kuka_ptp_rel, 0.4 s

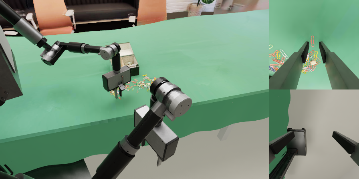R joints 119 -74 -83 -106 17 137 -3, 385 -413 125, 0 2 -100, 2 -100 -2, 82. L joints -123 -104 150 -70 -23 99 21, 489 25 21, 0 -1 -100, -99 -12 0, 21. Camera 152 -666 680, 42 65 -63, 84 -54 1

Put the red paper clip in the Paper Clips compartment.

L: PTP_REL {A1 0.37, A2 -0.12, A3 0.26, A4 1.10, A5 0.33, A6 -1.25, A7 0.21}
L: GRIP(22.1)
